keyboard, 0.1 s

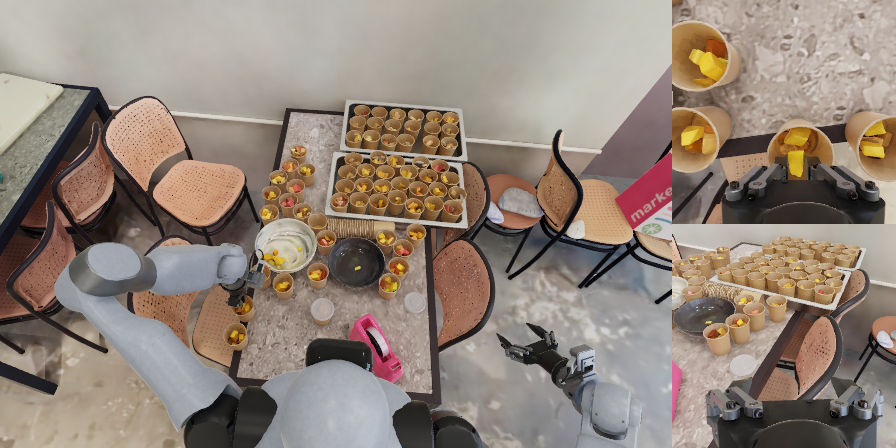R 486 1037 369, -24 60 76, 95 -1 31, 90. L -275 1233 513, -5 100 1, -21 0 -98, 18. Camera 1298, 2 83 56, 100 -2 0

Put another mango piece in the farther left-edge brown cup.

L> f2 x7
